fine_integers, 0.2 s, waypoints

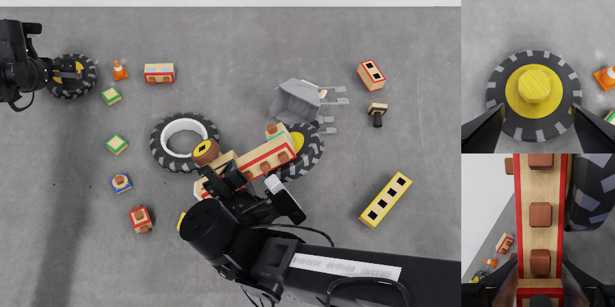R 312 -11 130, 93 -1 -37, -31 -57 -76, 31. L 575 362 67, 70 -5 -72, -6 -100 1, 60. Camera -3 2 716, 51 0 -86, 1 -100 1
31215,-1128,12981,-19821,10488,-13515,3126,57504,36193,6742,28762,-837,11674,6041

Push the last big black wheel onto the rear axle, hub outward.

31198,-1132,12983,-19808,10513,-13530,0,57882,36479,6838,28864,-707,11949,5996
